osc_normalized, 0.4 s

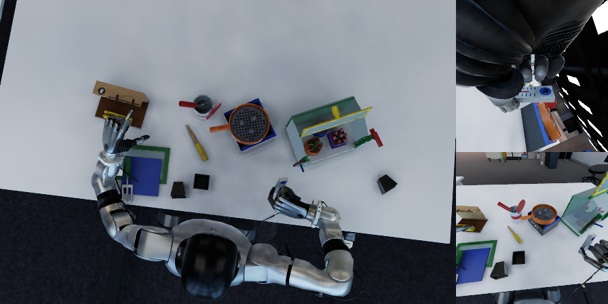R 210 -155 75, 74 39 -55, 32 -92 -23, 23, tips -11 -79 133, -12 -114 131, 0 -81 80, 14 -82 76, 29 -85 72. L 308 263 138, 72 -68 -17, 48 29 83, 88, tips -18 36 135, -21 148 127, -1 80 80, 14 84 74, 31 84 74. Camera 85 -33 1461, 14 3 -99, 20 -98 0

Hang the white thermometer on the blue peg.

[0.146, -0.312, 0.047, -0.240, -0.209, 0.178, 1.00, 0.000, 0.000, 0.000, 0.000, 0.000, 0.000, 0.000, 0.000, 0.000, 0.000, 0.000, 0.000, 0.000, 0.000, 0.000, 0.000, 0.000, 0.000, 0.000, 0.000, 0.000, -1.00, 0.000, 0.000, 0.000, 0.000, 0.000, 0.000, 0.000, 0.000, 0.000, 0.000, 0.000, 0.000, 0.000, 0.000, 0.000]
